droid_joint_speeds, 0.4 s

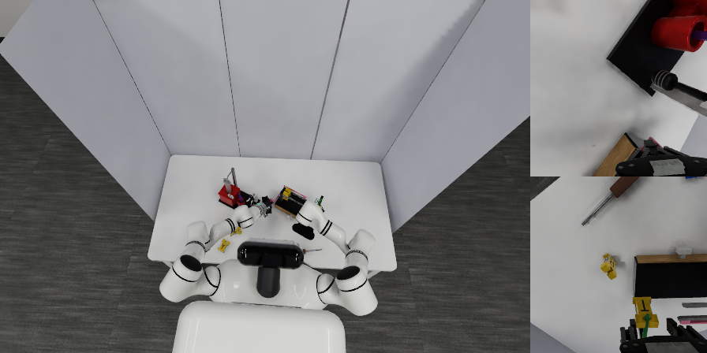R joints 40 108 -123 -92 12 95 264, 415 -198 163, 47 -23 -85, 45 89 1, 50. L joints -48 -119 134 51 -15 -31 -170, 469 13 60, 57 -30 -77, 82 30 49, 0. Camera -151 -2 1458, 48 3 -88, 7 -100 0

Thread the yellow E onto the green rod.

[0.13, -0.34, 0.16, 0.09, 0.75, -0.41, -1.07, 0.19, 0.00, 0.00, 0.00, 0.00, 0.00, 0.00, 0.00, 1.00]
